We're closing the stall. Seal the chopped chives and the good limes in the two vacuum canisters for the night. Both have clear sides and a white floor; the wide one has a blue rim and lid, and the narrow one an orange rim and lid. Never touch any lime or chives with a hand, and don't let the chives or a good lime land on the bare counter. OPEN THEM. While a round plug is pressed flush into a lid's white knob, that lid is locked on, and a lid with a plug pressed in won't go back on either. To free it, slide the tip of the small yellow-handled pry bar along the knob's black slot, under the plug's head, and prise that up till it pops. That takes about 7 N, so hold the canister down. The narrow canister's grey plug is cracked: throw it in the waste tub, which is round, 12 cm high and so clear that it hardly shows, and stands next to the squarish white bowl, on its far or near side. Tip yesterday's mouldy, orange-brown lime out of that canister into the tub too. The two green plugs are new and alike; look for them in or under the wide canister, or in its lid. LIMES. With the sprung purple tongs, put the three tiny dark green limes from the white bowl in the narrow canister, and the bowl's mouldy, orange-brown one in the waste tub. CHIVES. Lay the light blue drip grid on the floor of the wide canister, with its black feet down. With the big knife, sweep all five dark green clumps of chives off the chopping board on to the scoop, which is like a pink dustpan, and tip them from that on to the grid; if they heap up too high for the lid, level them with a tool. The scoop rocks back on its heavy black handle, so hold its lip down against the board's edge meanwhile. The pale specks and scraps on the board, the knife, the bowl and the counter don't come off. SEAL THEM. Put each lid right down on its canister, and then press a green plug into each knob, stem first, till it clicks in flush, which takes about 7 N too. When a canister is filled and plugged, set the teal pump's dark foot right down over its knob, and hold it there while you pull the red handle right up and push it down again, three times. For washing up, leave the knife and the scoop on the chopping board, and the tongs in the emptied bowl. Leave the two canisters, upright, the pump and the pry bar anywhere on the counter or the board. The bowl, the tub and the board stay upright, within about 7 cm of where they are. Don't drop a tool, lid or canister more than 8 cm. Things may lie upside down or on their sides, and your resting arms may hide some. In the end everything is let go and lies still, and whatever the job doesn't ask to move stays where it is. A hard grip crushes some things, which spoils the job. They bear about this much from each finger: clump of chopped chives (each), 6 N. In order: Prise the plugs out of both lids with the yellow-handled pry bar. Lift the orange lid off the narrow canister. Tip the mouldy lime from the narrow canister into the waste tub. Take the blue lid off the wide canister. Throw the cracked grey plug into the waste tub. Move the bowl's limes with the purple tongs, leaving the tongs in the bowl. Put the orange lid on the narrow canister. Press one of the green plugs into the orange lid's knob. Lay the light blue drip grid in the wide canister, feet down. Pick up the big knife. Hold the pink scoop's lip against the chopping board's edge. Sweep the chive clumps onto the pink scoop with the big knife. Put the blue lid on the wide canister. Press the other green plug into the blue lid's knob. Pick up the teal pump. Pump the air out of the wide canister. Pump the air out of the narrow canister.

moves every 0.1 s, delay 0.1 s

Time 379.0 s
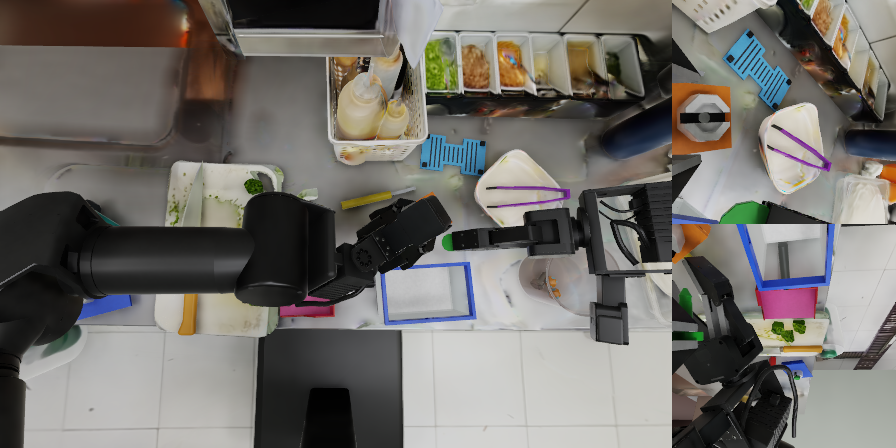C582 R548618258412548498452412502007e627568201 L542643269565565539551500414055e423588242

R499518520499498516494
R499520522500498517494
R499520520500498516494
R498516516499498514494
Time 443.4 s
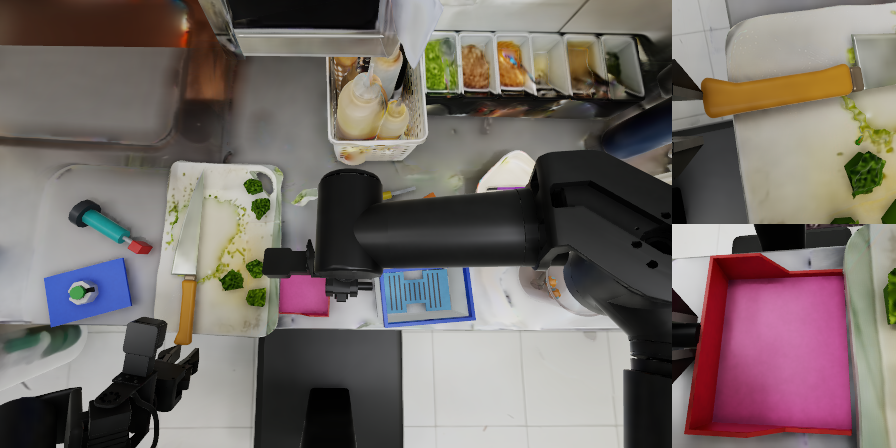C582 R508673240502597474505526596018e566572248 L431672209503598521598501481028e368560179

L500505497
L500506496
L501506496
L501504497
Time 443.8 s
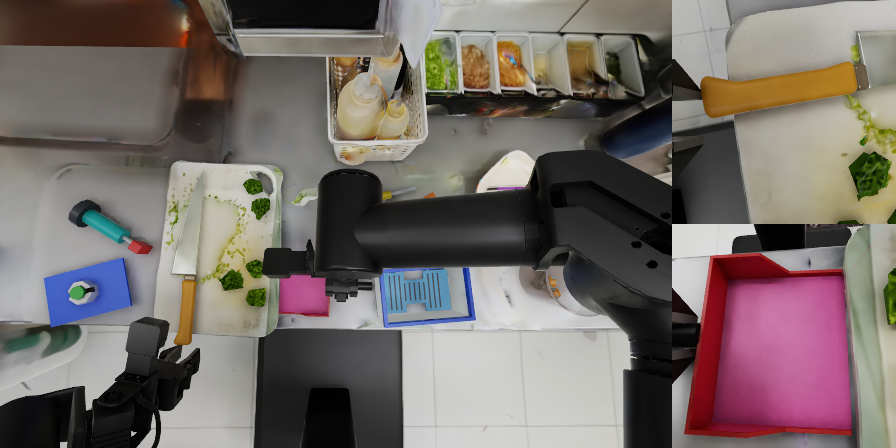C582 R508673240502597474505526596018e566572248 L431674208503598521598501481028e368561179

L500502497
L500501497
L501501497
L501501497
L501501497
hold
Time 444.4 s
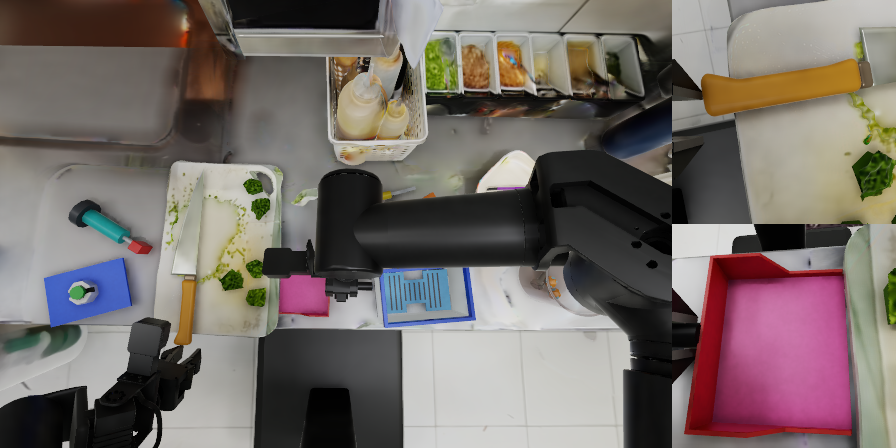C582 R508673240502597474505526596018e566572248 L431674208503598521598501481028e368562179

hold
hold
hold
L499495503500500500514
L499490506500500500513
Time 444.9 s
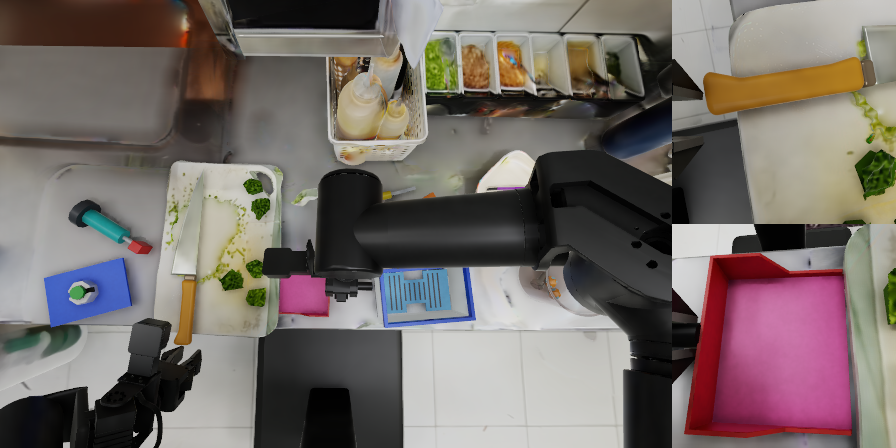C582 R508673240502597474505526596018e566572248 L431674207503598520598500481030e368562179

L499486510501500500509
L500485511
L500485510501499500500
L499486511
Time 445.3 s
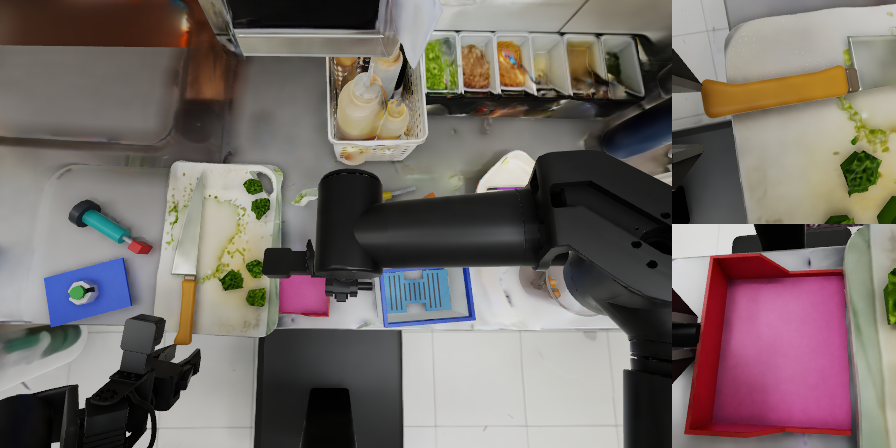C582 R508673240502597474505526596018e566572248 L431669210503598520598500482040e368558179

L499490508
L499493511501499500506
L499495514500498500506
L498496519501498500505
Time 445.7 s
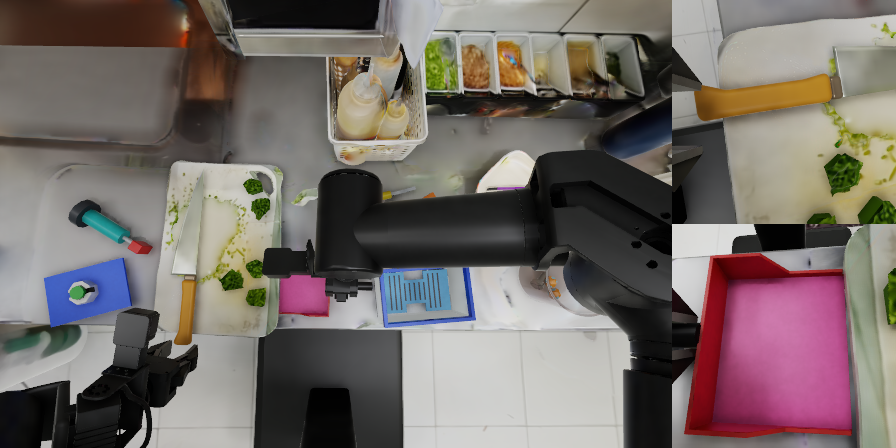C582 R508673240502597474505526596018e566572248 L431666213503598520599500484044e368556179

L498497519501498500500
L498497518501497500500
L498496518501497500500
L498496517
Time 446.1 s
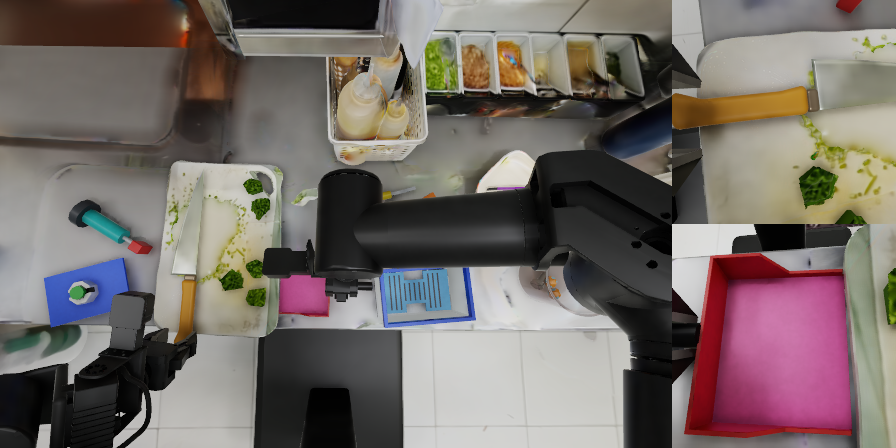C582 R508673240502597474505526596018e566572248 L430665219502598520599500488047e368558180

L499497515501498500500
L499498514501498500505
L499498513501498500505
L498498513
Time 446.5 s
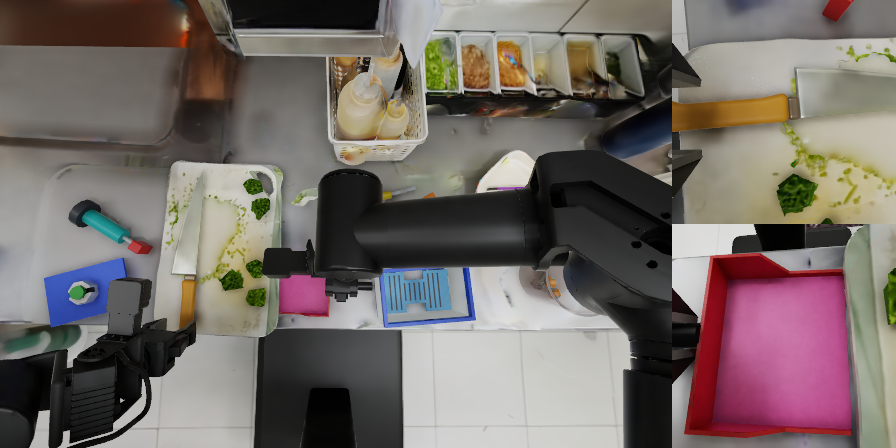C582 R508673240502597474505526596018e566572248 L430665224502598520600500491049e368559181

L499498511501499500500
L499498511
L500498510501499500500
L499498509501498500500
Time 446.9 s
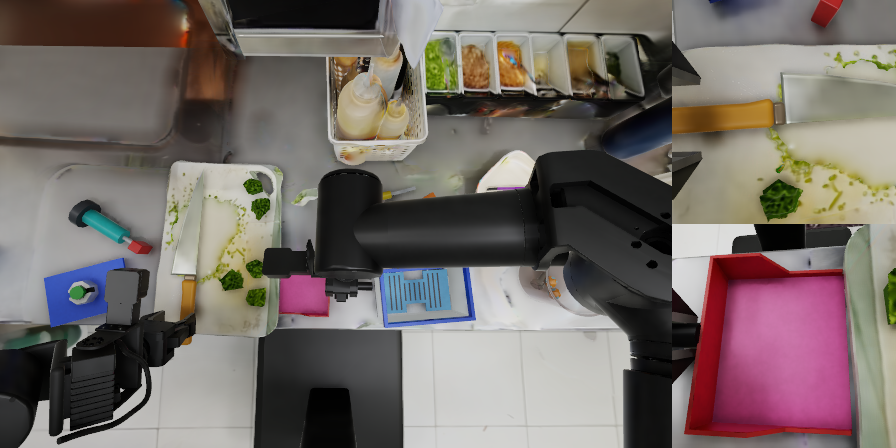C582 R508673240502597474505526596018e566572248 L429664227501598520600501492051e368561182

L500498508
L499498508
L500498507
L500498507500499500500
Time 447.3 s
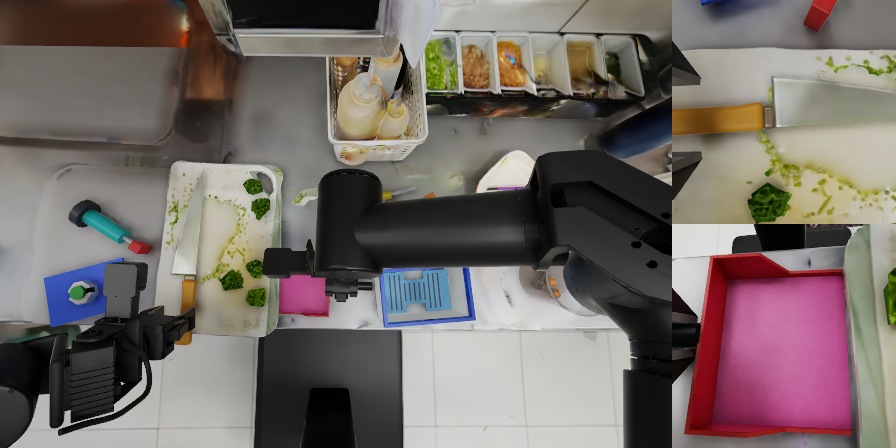C582 R508673240502597474505526596018e566572248 L429664229501598521600501494051e368562182

L500498507
L499498508
L499498507501499500500
L500498507
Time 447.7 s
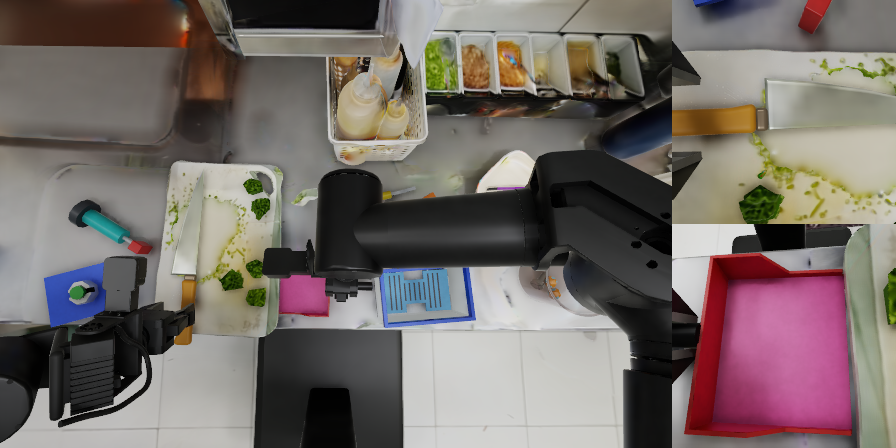C582 R508673240502597474505526596018e566572248 L429664231500598520600501495051e368563183

L500498507500499500500
L500498507
L500498508501499500500
L500498506
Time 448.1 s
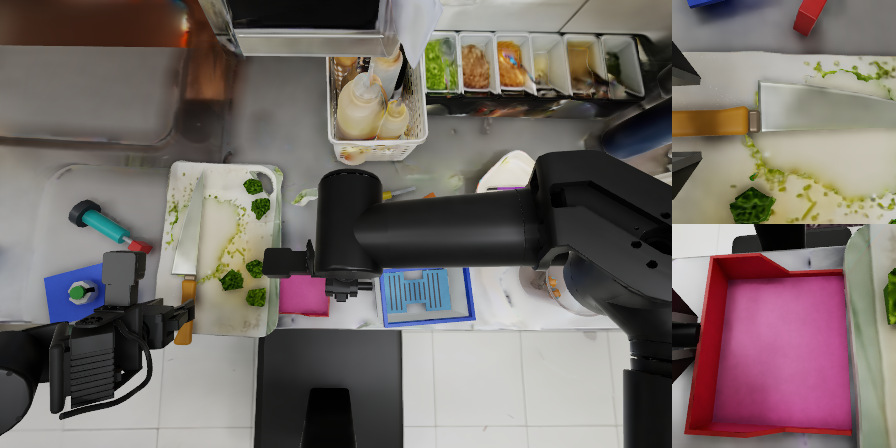C582 R508673240502597474505526596018e566572248 L429664233500598520600501496051e368564183

L500498504
L500499502
L500499502
L500499502
L500499502
hold
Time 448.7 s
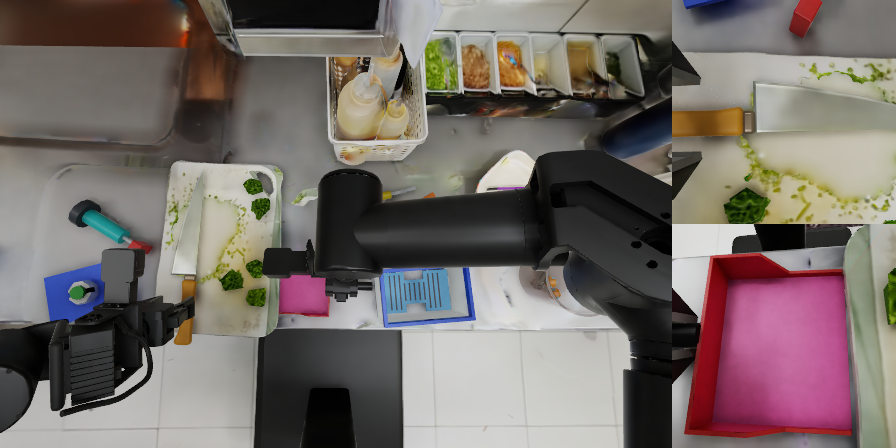C582 R508673240502597474505526596018e566572248 L429664234500598521600501497051e368564184

hold
hold
L501504501
L501508502
L501510501
